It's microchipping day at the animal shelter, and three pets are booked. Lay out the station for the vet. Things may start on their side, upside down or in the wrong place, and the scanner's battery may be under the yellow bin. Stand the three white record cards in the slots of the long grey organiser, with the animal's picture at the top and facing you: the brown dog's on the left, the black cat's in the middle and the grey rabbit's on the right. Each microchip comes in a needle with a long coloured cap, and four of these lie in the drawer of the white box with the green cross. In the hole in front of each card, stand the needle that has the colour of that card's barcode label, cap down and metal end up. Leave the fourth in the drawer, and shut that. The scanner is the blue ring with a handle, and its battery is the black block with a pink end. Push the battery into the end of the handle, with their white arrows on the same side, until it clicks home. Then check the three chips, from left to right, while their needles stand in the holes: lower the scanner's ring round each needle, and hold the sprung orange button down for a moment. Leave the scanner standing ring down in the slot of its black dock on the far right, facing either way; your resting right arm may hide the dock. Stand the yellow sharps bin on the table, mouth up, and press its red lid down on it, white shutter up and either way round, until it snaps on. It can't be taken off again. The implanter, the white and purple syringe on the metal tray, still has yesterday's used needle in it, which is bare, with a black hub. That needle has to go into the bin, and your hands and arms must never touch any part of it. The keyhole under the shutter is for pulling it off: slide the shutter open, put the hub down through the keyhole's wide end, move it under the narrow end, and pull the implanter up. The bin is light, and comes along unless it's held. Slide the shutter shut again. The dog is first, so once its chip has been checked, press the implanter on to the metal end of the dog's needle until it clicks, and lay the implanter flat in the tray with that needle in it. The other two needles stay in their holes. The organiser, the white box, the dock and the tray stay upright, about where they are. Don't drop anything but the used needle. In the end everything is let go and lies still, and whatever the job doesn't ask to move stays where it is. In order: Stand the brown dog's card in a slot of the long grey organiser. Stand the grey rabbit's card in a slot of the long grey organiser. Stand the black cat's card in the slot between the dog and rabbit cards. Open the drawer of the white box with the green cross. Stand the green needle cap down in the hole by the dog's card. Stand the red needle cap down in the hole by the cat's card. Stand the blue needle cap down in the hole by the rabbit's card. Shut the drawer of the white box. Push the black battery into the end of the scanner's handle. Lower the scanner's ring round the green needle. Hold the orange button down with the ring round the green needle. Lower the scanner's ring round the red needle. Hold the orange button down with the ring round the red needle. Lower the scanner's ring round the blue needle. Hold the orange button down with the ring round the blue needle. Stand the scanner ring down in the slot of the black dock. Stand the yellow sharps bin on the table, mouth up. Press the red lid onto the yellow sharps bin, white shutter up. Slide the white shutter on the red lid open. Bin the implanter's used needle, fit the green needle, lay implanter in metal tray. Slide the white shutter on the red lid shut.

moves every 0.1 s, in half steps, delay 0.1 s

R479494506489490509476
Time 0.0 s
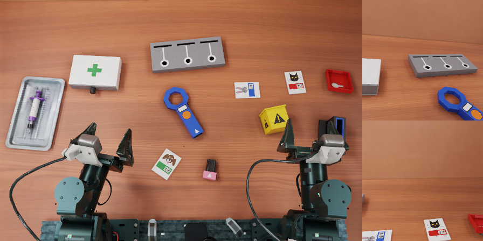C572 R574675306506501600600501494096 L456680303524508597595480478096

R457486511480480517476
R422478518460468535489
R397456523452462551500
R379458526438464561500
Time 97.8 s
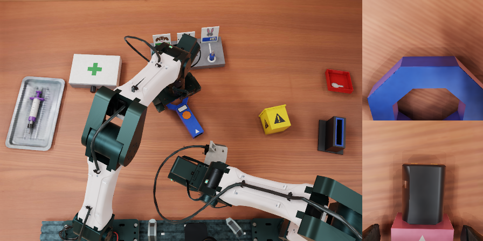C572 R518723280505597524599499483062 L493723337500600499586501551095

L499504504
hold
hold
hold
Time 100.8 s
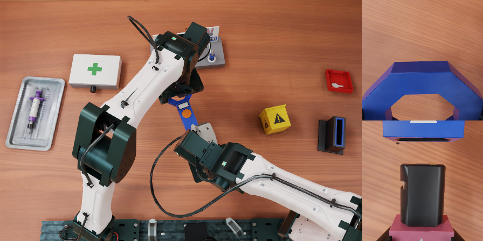C572 R512705288488596527594502535035 L495702333498600504594500535072

R496498499 L500506497
L500506497
L500506497
L500506497
L500506497
L500506497
L500506497
L500506497
L500504497
L500504497
L500504497
L498504499
L498504499
L498504499
L498504499
L498504499
R499498507 L498504499
R497498513 L498504499
R494496519 L498504499
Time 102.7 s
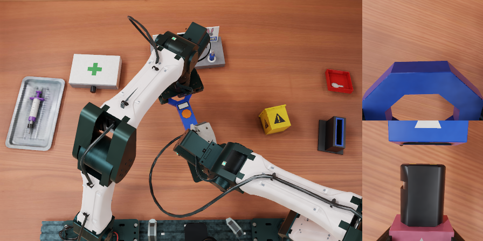C572 R512705289487595527594503535035 L495702333498600504594500535072

R494500519 L500504500
R494502519 L500504500
R493502520
R489500525
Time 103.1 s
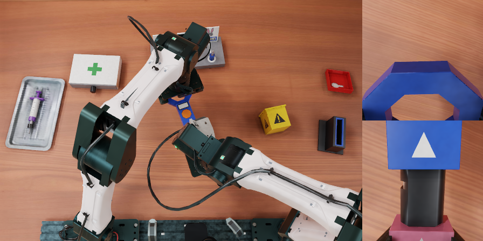C572 R511704293487595528594502534035 L495702333498600504594501535072

R487500531
R487502531
R487502531
R487498528502496501490 L502506491497500500490
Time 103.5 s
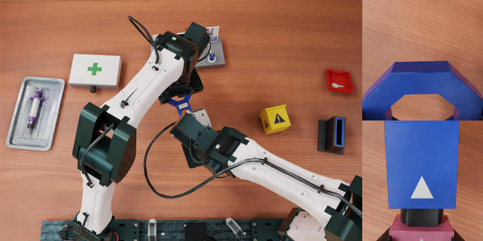C572 R509704297487595527594503534035 L495702333497600505593501536072

R484490531506498502490 L508508481491502498490
R484486531509500505490 L509508474488502498490
R482480534512500508490 L513510466487504497490
R481478539515502507490 L513512463484504497490
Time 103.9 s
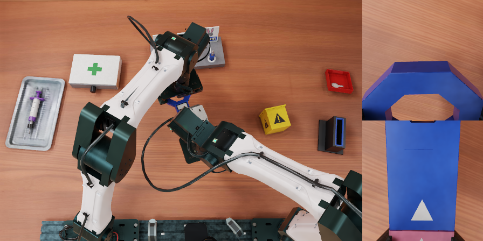C572 R507704299486595527594503535035 L495702332496600504594502535072

R479474543516504509490 L516512459483504496490
R482474543516504509490 L518512460484502494490
R486474541518504507490 L521512460482504493490
R488474542516506506490 L524512460482504493490
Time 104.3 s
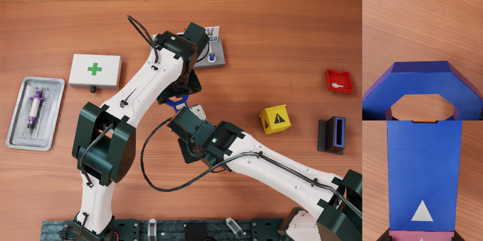C572 R506704299484595527593505536035 L493702332495600503593503535072

R489474541517506504490 L524510460484504491490
R491474542517506504490 L526510459484504491490
R491474542517506504490 L526510459484504491490
R491474542517506504490 L526510459484504491490
R491474542517506504490 L526510459484504491490
R492482528513504503525 L519508471490502494490
R492492512506500502525 L511504483493502496490
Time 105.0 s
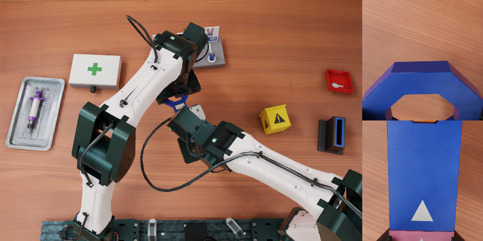C572 R505703301483594529593506536044 L493703331495600502593504535072

R498494499500500500516 L505500497498500499490
R507506480493498496500 L494494516507498501490
R513484472494498498500 L492496522507498501490
R514462468 L492496522507498501490
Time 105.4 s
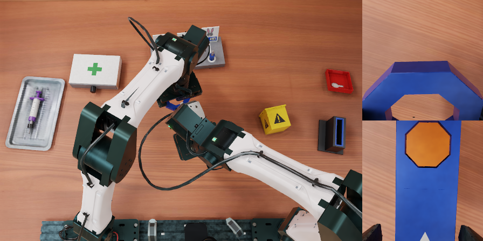C572 R505702301483594529593505536059 L494703330496600500594504535072

R519446459 L492496522506500502490
R522440456500500506500 L489494525
R540452474499502510500 L472490539510482501490
R554464498500502513500 L458482553515464497490
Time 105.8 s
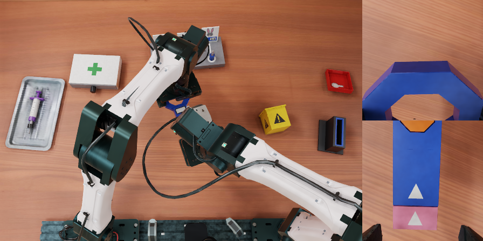C572 R509693296482594530593507536059 L493704331495600499593505536072

R577478523496494520500 L438476570522432495490
R595494536493482523500 L427474583529408493490
R575512545497462534500 L424470587532392490490
R543522545504442545500 L423466584532386490490
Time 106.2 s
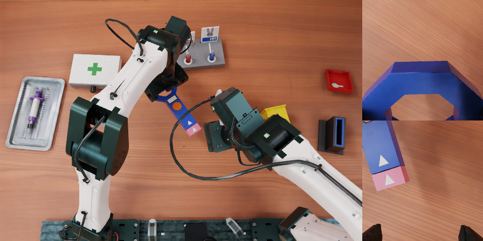C572 R524687308470589534593520531059 L482704340497600505573499568072

R509534539514426551500 L436466569527400489490
R486540535524418555500 L453466562526416491490
R467544535541414553500 L470466551523438491490
R459542539558416552500 L481468544521454494490
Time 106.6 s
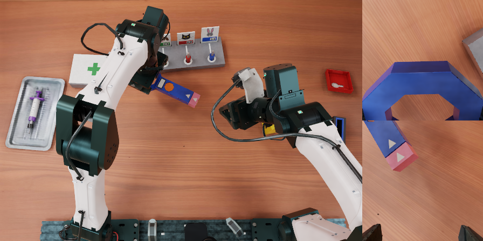C572 R528690324439570537573532560059 L474704347496599511537491592072

R450540534565424547500 L489470535518470497490
R447542526563430543500 L491470532517480499490
R438548511555438534500 L494472529514488499490
R435550505551444530500 L492472528514492499490
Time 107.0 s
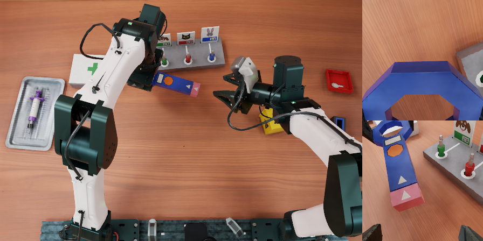C572 R521693340416537539544507589059 L473703348496599512527489596072

R443546493539456522500 L494472529514494499490
R449542486528464516500 L494474526513494500490
R457524482519474511500 L495476522512496502490
R468514486515480507500 L497484513507498501490
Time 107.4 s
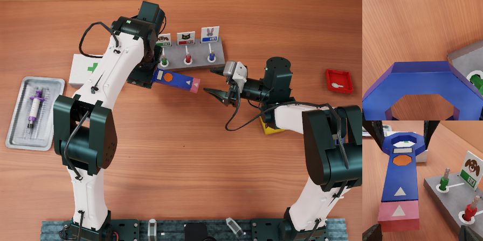C572 R515697343408520533531488594059 L472702350496599515525486596072

R478510486506486505500 L498490506
R484510484500488503500 L499492504
R487514481494490500500 L499494502
R487514481494490500500 L502494501
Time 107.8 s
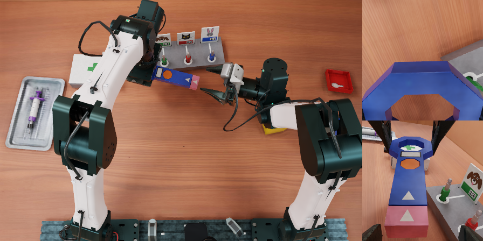C572 R513697344406516531528482594059 L472701351495598517524484596072

R489514483494490500500 L500496500
R489514483494490500500 L500496500
R490514484494492500500 L500496500
R493510489 L500496500
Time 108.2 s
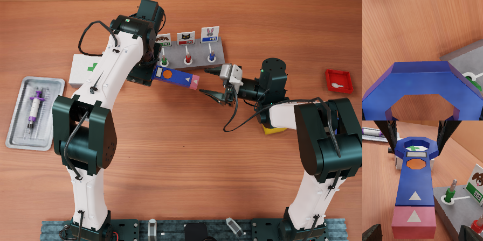C572 R512698342405516528525484595059 L472701352495598517524484596072

R497506495 L500496500
R500504497
L500496500
L500496500
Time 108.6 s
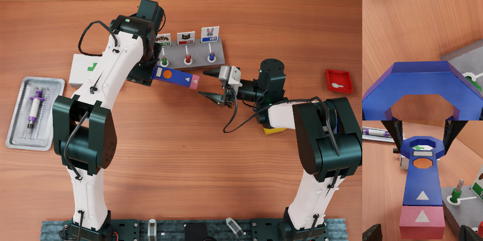C572 R511698342405516526524484596059 L472700352495598517524484596072

L501496498
L501496498
L500496500
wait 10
R482506506500500500508
R465512510501498498508
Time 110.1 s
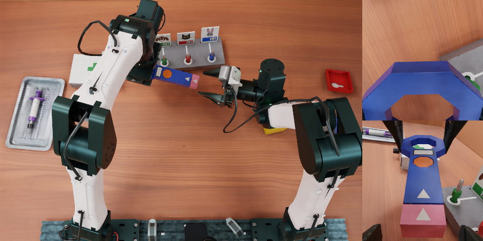C572 R511699341405516526524485596063 L472700352495598518524484596072

R457510516
R458496525506502502500
R465490528506504502500
R468492525503506503500
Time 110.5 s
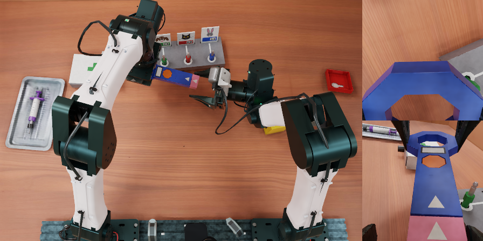C572 R504702342404517523521485597067 L472700352495598518524484596072

R475492523502506501500
R478490523502506501500
R488488521503506503500
R493490518503506503500
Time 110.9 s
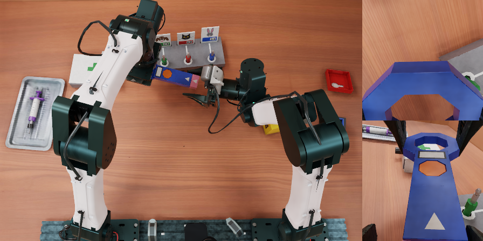C572 R500702344404517524521485596067 L472700352495598518524484596072

R498490514
R500490513
R498488512
R498488512
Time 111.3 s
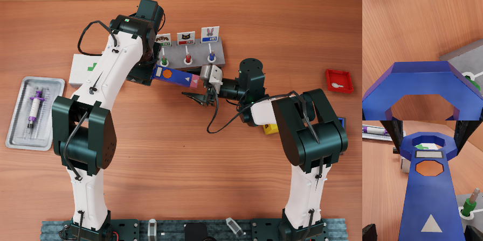C572 R500702344405517525523485596067 L472700352495598518524484596072

R498490509
R499492507
R499496504
R499496502
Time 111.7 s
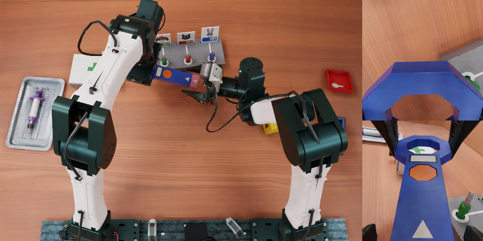C572 R500702345405516526524484596067 L472700352495598518524484596072

hold
hold
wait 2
R500500500500500500460
R500500500500500500460
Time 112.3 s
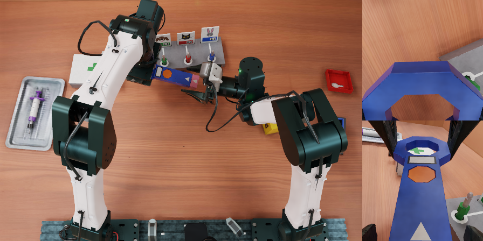C572 R499701345405516526524484596046 L472700352495598518524484596072

R500500500500500500478
R500500500501500498489
R500500500501500498489
R500500500501500498489
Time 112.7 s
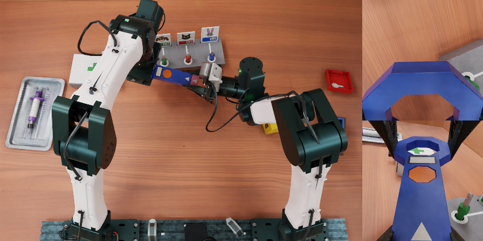C572 R499701345405516526524484596036 L472700352496598518524484596072

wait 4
L501500498500500500521
L503500500500500500521
R501496498 L501502498500500500514
R500494497 L501506498
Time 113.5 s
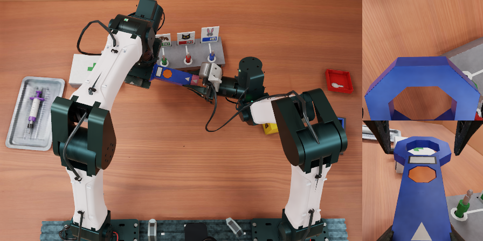C572 R499702346405517527524484596036 L472699352496598519524483596091

R500494497 L500508497
R500494497 L500508497
R500494497 L504486495500500500500
R500494497 L508462496503500500500
R500494497 L508442491
R500494497 L506430487503498500500
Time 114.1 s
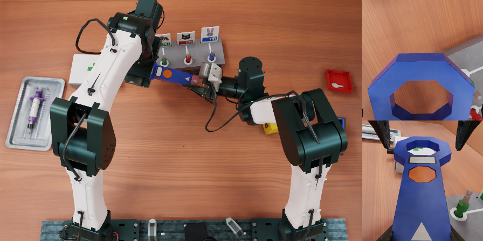C572 R499702346405517527524483596036 L472697352496598519524483595091

R500494497 L514444486503512500500
R500496497 L523464491504528501500
R515478513496504502490 L537488497509558502500
R531462529493512499490 L547500503513584506500
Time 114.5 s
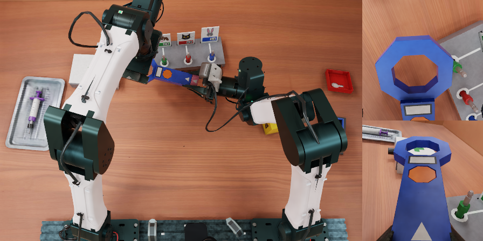C572 R499702345405517526524484596036 L474687351498597523533479592091

R548466543484520497490 L554508504519604511500
R557466559484526497490 L557514501520614517500
R552486562484526497490 L558520502523618522500
R544504556484526497490 L557520504528620526500
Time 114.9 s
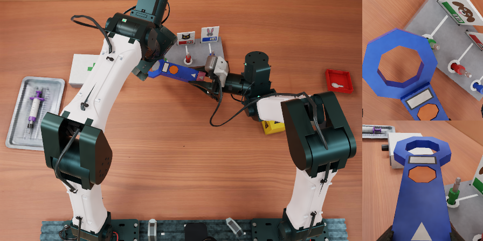C572 R506701350408523531531495595036 L482686355510592537573468560091

R532508543488520498490 L557520501531620531500
R526512535491516498490 L558518499534618534500
R518510528494512498490 L560518501541618538500
R515510523494510498490 L560518501545618540500
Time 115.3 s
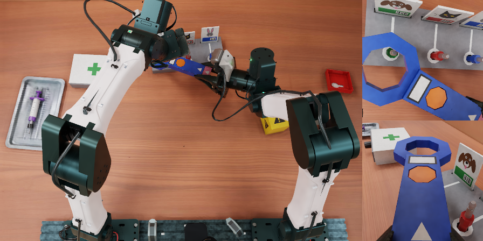C572 R509702353410525536537499593036 L490686360523585548596472504091

R512510520494508498490 L552526497542604541500
R512508520496506499490 L548534496539594538500
R512506520498506499490 L535548493527568530500
R510506519498506499490 L526558488518548523500
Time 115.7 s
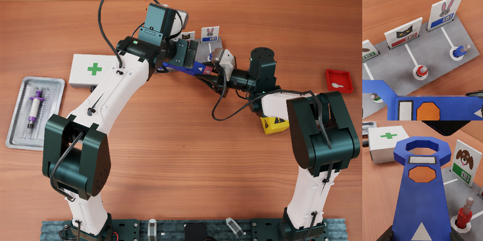C572 R509701354410525537538499593036 L497687362533577555590493457091

R510510513496506499490 L519556487508530515500
R506514508496504499490 L514554486501520508500
R503512503 L512542486498512506500
R502506501 L509540486495508503500
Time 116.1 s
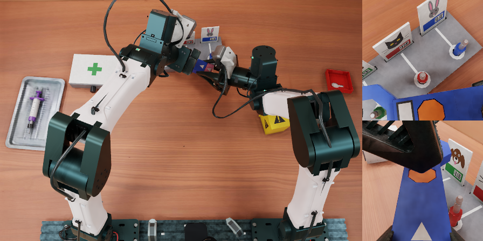C572 R510703355411526539540500592036 L498690363535574557585500447091

L507538485492506504500
L509536486493506502500
L509536486493506502500
L509536486493506502500
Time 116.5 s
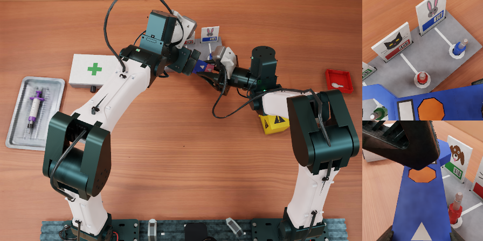C572 R510703355412526539540500592036 L498691363535575556585500447091

L508532488493504502500
L506526492496504502500
L504520495
L501518498
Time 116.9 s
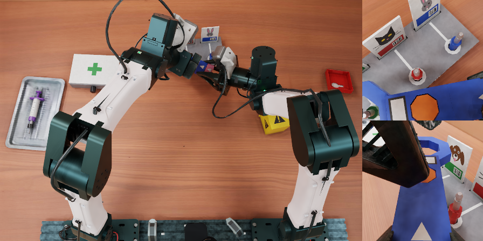C572 R510703355412526539540500592036 L499693361536575555584500445091

L500514500
L500510500
hold
hold
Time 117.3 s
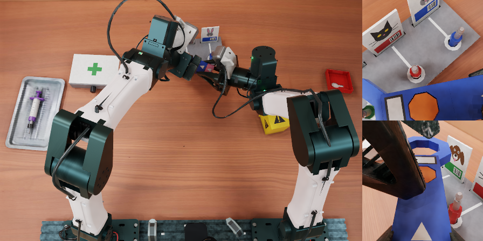C572 R510703355412526539540500592036 L499695361536576554583500445091

hold
R496512499498500499490 L503514503497500500460
R490526497 L505530504496500502460
R493542496 L505542504496498502460
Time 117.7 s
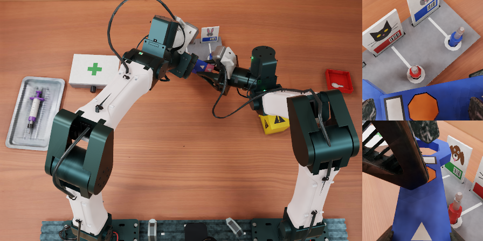C572 R510704355412526539540501592036 L500697361536577553583500444053

R497554497 L500546503499498502460
R497554497 L497546500499498502460
R497550495 L494548500499498502478
R497538495 L496544502
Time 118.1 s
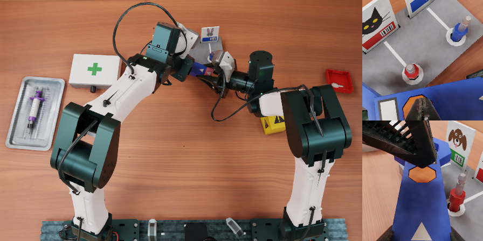C572 R510711356412527539541501591036 L500704361536577553583500444000

R498528496 L496540502
R497516497 L495528503
R497510497 L496520505501498498500
R497502497 L493524499499498502500
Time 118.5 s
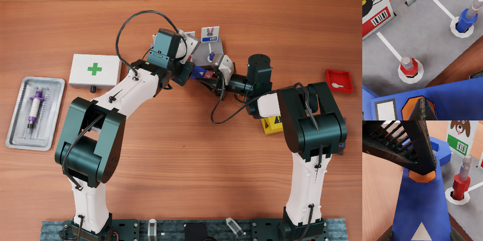C572 R510714356412527539541501591036 L501710362536577553583500444000

R497496497 L489532491492498504500
R497496497 L486540483488496505500
R497496497 L482546477486496507500
R497494497 L481546476485496508500
